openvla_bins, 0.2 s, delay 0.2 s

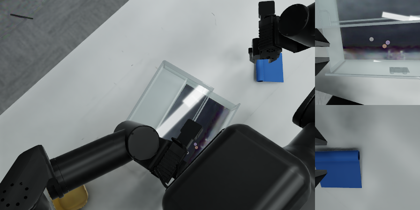R 357 -158 980, 25 17 95, 97 -1 -26, 40. L 66 206 876, 21 37 90, 81 45 -38, 17. Camera 1030, 0 -16 -99

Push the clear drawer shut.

128 128 128 128 128 128 95 149 125 129 125 130 126 42
